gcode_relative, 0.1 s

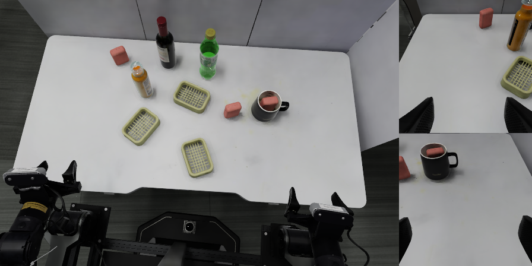R 116 -324 224, 85 -6 -52, -5 -100 3, 99. L 136 329 239, 81 11 -57, 10 -99 -5, 65. Camera 41 -29 921, 30 1 -95, 8 -100 1

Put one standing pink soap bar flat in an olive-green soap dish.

T2 G91 G1 X14.6 Y-2.8 Z-1.7 A0.9 B1.3 C-1.9 S64.6
